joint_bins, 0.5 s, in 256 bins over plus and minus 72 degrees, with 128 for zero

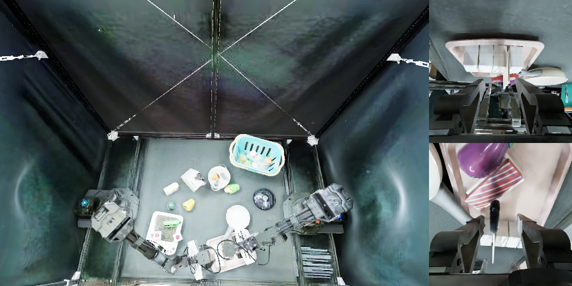R joints 27 3 36 -10 27 18, -167 -117 62, -11 37 -92, -95 -30 -1, 38. L joints -38 26 16 -105 -42 67, -198 -10 71, 23 -75 -62, 96 29 -1, 41. Camera -206 -1 1244, 44 -1 -90, 2 -100 2

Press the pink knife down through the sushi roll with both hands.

128 128 128 128 128 128 155 128 130 129 132 129 123 176
